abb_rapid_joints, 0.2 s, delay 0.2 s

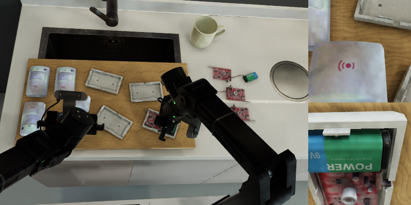R joints 22 93 71 -56 -9 138, 295 -140 56, 10 24 -97, -92 39 0, 24. L joints -45 79 50 -22 -27 -31, 302 105 80, 70 -8 -71, -9 -100 1, 60. Camera -5 -6 862, 40 -14 -91, -5 -99 12
T_ROB_R: MoveAbsJ [22.1,92.9,71.4,-56.4,-8.7,137.9], vmax, fine, tool0;
T_ROB_R: g_MoveTo 23.9;
T_ROB_L: MoveAbsJ [-45.5,79.4,49.5,-21.6,-27.4,-31.0], vmax, fine, tool0;
T_ROB_L: g_MoveTo 59.5;

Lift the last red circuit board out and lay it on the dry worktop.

T_ROB_R: MoveAbsJ [21.8,93.0,69.9,-54.7,-8.8,137.3], vmax, fine, tool0;
T_ROB_R: g_MoveTo 24.0;
T_ROB_L: MoveAbsJ [-40.6,74.5,42.4,-20.0,-27.7,-30.4], vmax, fine, tool0;
T_ROB_L: g_MoveTo 44.3;
